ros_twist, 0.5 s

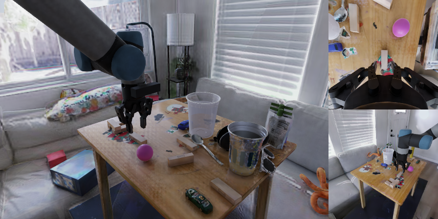R 513 75 55, 0 0 -100, -100 4 0, 45. Camera 126 -455 388, 65 66 -39, 71 -71 -2

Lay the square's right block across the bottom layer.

twist: {linear: {x: 0.001, y: 0.002, z: 0.001}, angular: {x: 0.00, y: 0.00, z: 0.00}}
gripper: {position: 0.045}
